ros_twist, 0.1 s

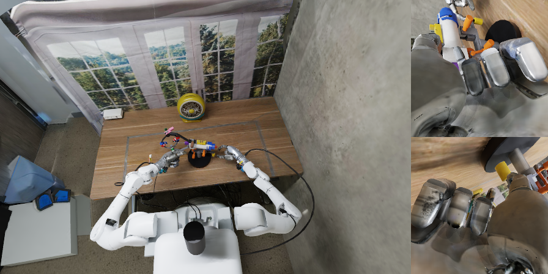R 527 -162 99, 16 81 -56, -98 19 0, 29, tips -37 -146 238, -35 -184 238, -11 -149 138, 8 -150 135, 28 -154 126. L 480 59 219, 10 -100 1, 51 5 -86, 27, tips -54 148 233, -51 183 232, -27 152 133, -6 155 129, 17 164 122. Camera -182 -35 1406, 55 -3 -84, -7 -100 -1

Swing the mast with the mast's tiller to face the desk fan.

right_twist: {linear: {x: 0.003, y: 0.010, z: -0.009}, angular: {x: 0.00, y: 0.00, z: 0.00}}
right_gripper: {position: 0.032}
right_thumb: {thumb_x: 0.000, thumb_y: 0.000, thumb_z: 0.000}
right_index: {index_x: 0.000, index_y: 0.000, index_z: 0.000}
right_middle: {middle_x: 0.000, middle_y: 0.000, middle_z: 0.000}
right_ring: {ring_x: 0.000, ring_y: 0.000, ring_z: 0.000}
right_little: {little_x: 0.000, little_y: 0.000, little_z: 0.000}
left_twist: {linear: {x: 0.000, y: 0.000, z: 0.000}, angular: {x: 0.00, y: 0.00, z: 0.00}}
left_gripper: {position: 0.030}
left_thumb: {thumb_x: 0.000, thumb_y: 0.000, thumb_z: 0.000}
left_index: {index_x: 0.000, index_y: 0.000, index_z: 0.000}
left_middle: {middle_x: 0.000, middle_y: 0.000, middle_z: 0.000}
left_ring: {ring_x: 0.000, ring_y: 0.000, ring_z: 0.000}
left_little: {little_x: 0.000, little_y: 0.000, little_z: 0.000}
